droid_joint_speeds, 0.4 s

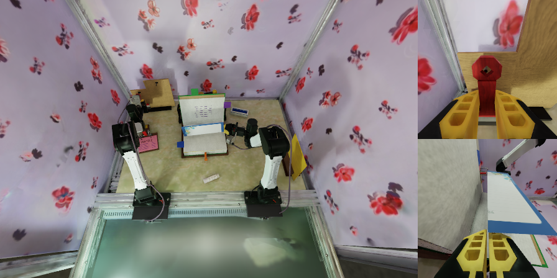R joints 8 118 46 60 -64 -102, 399 -101 120, 31 95 -9, 0 9 100, 1. L joints 15 132 79 47 8 1, 614 443 141, 99 12 -10, 12 -99 -1, 20. Camera -167 -2 963, 50 -1 -86, -2 -100 0

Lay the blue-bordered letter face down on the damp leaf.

[0.00, 0.01, 0.00, 0.01, 0.00, 0.00, 1.00, 0.00, 0.00, 0.00, 0.00, 0.00, 0.00, 1.00]
